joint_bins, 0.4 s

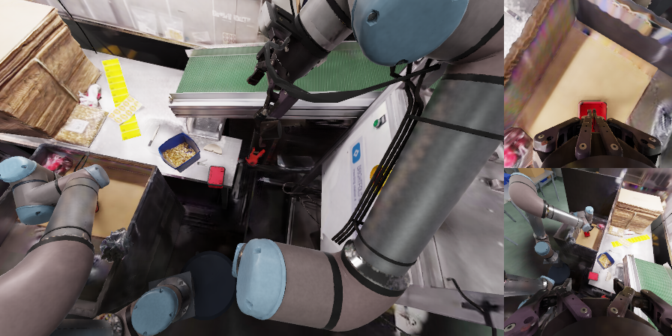R joints 66 -93 45 -35 -64 70, 380 -119 639, 9 43 -90, 99 -9 6, 88. L joints 109 -75 112 -127 -90 -77, 449 520 77, 0 0 -100, -99 -11 0, 4. Camera 80 2 980, 38 -21 -90, -24 -96 12

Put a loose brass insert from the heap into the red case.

128 128 128 128 128 128 255 128 128 128 128 128 128 0
